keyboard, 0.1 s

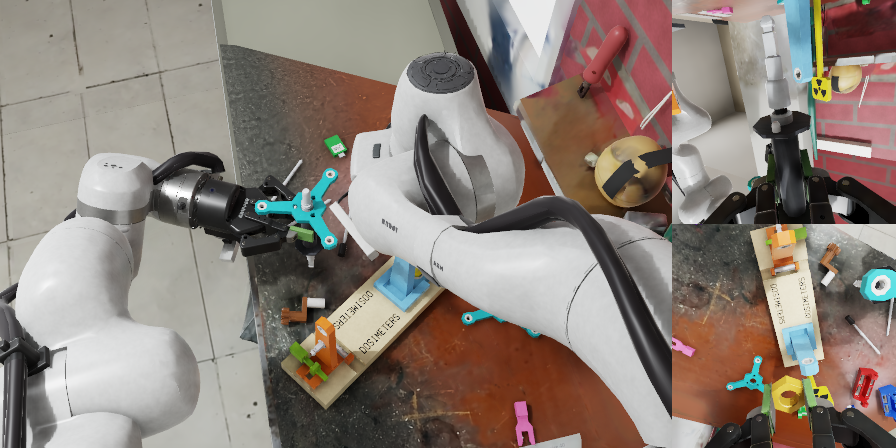R 106 940 536, 0 100 -1, -64 1 77, 30. L -40 989 588, 96 0 -27, 27 1 96, 23. Camera 1208, 0 86 51, 100 0 0

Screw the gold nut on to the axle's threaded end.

R> a10 r9 w4 q4 x30 L> x23
